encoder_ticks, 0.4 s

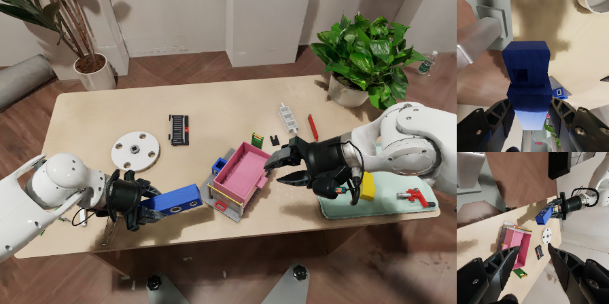R joints 46 -23 -56 -117 1 -34 24, 382 -102 263, 16 70 -70, 23 66 71, 50. L joints 34 -17 -16 -104 140 -22 51, 369 164 126, 9 -63 -77, 97 22 -6, 42. Camera 83 16 816, 53 -2 -85, -5 -100 0
2572,1789,1414,721,2054,1664,2320,50,2440,1857,1865,862,3641,1797,2628,42

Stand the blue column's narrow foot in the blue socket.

2465,1831,1457,709,1951,1590,2120,50,2393,1836,1861,877,3700,1914,2794,0
